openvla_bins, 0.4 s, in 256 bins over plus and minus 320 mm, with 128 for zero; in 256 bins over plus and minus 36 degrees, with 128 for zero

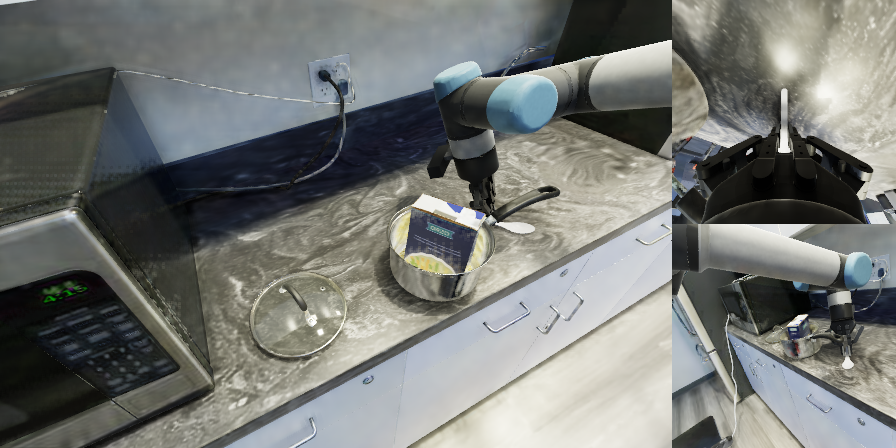R 321 -18 680, 42 78 46, 46 -62 64, 11. Camera 492, -8 -74 -67

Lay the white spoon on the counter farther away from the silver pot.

127 121 122 128 128 128 0
